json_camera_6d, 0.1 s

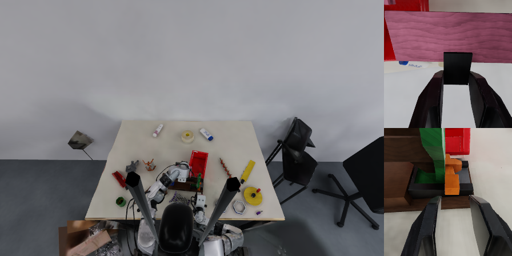R 44 415 983, 5 -48 88, 99 15 2, 25. L -50 227 997, -3 -6 100, -99 -15 -3, 23. Camera 1061, 1 -65 -76
{"right": {"position": [0.044, 0.415, 0.983], "rotation": [0.143, -0.866, -0.478, 0.988, 0.151, 0.023], "gripper": 0.025}, "left": {"position": [-0.050, 0.227, 0.997], "rotation": [-0.147, 0.988, 0.052, -0.989, -0.146, -0.034], "gripper": 0.023}}

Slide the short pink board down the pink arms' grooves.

{"right": {"position": [0.044, 0.415, 0.982], "rotation": [0.144, -0.867, -0.478, 0.988, 0.151, 0.024], "gripper": 0.025}, "left": {"position": [-0.052, 0.231, 0.999], "rotation": [-0.136, 0.990, 0.047, -0.990, -0.135, -0.033], "gripper": 0.000}}
